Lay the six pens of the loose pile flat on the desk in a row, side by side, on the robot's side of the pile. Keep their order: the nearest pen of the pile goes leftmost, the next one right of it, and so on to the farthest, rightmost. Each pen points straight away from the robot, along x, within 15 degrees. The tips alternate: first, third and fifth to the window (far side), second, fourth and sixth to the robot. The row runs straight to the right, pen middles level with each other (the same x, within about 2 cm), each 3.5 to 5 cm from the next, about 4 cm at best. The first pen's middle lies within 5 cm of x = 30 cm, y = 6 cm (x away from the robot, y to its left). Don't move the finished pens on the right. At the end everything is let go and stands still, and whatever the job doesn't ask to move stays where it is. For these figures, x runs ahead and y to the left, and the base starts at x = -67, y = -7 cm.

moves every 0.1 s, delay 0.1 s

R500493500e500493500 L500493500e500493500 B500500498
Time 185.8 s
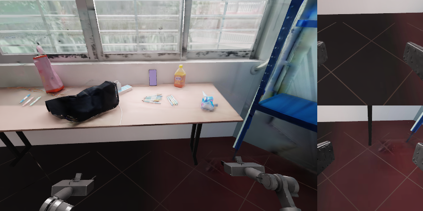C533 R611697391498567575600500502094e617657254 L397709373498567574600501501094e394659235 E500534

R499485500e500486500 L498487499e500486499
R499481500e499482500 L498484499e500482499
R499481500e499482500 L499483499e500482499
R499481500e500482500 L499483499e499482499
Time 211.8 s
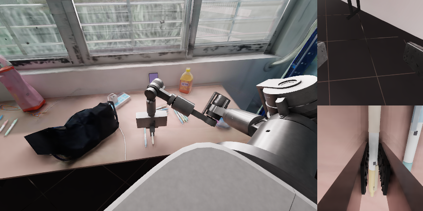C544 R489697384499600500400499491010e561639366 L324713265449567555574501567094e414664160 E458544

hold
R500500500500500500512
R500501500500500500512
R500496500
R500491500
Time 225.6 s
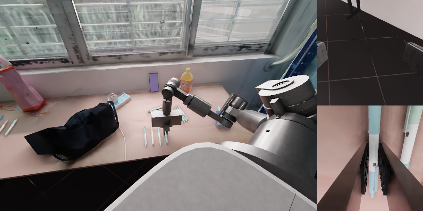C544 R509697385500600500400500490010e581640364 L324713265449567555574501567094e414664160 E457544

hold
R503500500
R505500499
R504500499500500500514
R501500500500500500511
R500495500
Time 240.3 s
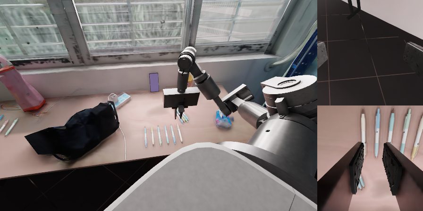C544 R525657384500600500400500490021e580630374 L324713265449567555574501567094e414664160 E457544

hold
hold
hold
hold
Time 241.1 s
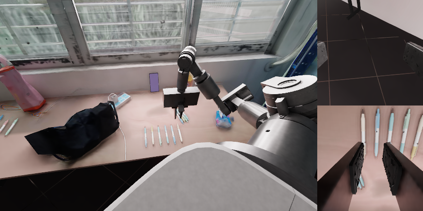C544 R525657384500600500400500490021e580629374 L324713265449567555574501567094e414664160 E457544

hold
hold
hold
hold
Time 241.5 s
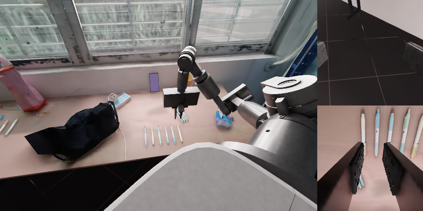C544 R525657384500600500400500490021e580629374 L324713265449567555574501567094e414664160 E457544

done
